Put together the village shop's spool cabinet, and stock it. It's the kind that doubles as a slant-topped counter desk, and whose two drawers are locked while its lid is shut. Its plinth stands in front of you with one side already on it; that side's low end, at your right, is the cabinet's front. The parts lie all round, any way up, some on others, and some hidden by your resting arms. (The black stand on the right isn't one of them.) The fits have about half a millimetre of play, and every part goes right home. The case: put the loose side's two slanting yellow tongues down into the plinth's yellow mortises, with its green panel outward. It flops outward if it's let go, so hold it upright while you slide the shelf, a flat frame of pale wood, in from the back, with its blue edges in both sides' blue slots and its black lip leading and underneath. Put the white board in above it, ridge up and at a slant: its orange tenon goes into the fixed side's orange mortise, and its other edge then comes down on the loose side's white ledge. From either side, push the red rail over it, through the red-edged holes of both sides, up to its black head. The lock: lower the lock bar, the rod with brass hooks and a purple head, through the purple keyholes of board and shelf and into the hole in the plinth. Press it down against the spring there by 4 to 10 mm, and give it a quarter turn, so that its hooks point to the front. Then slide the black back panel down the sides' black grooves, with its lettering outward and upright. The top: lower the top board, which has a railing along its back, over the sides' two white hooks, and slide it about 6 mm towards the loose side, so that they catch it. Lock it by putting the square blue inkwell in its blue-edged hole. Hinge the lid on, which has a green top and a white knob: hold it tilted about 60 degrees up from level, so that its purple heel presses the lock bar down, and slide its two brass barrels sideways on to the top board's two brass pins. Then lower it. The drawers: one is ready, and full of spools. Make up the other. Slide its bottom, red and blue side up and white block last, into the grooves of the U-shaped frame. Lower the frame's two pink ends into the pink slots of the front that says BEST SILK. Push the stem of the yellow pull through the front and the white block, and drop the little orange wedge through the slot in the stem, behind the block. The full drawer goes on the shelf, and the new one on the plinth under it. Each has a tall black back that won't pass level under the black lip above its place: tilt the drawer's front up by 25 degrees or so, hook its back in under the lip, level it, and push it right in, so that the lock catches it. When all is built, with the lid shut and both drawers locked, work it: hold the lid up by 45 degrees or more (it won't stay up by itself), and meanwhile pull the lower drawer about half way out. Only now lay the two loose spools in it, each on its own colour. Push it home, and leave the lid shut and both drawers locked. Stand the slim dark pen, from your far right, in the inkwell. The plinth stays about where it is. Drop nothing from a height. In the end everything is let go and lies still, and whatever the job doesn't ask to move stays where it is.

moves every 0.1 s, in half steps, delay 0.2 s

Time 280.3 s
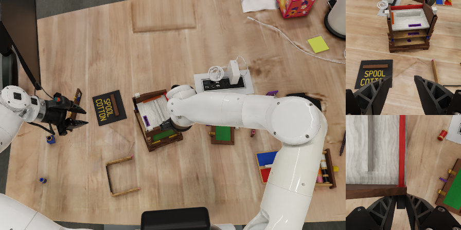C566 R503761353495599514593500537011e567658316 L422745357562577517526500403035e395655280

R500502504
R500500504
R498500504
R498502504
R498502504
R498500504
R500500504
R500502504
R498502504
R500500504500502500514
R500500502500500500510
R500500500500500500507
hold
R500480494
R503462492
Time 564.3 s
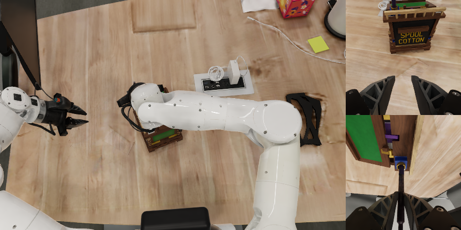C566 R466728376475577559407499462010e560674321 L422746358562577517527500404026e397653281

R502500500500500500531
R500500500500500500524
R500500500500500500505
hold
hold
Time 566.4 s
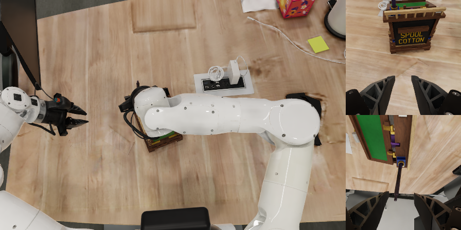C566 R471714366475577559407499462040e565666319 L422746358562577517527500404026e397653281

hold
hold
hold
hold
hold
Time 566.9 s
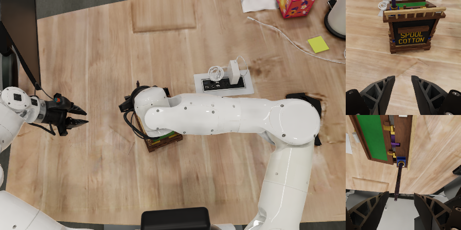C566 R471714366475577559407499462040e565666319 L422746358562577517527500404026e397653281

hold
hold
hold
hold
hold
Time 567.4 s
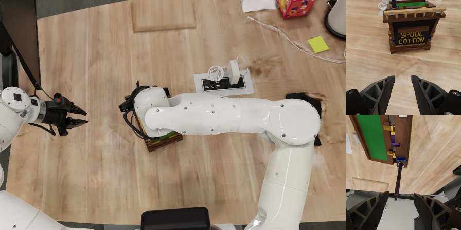C566 R471714366475577559407499462040e565666319 L422746358562577517527500404026e397653281

done
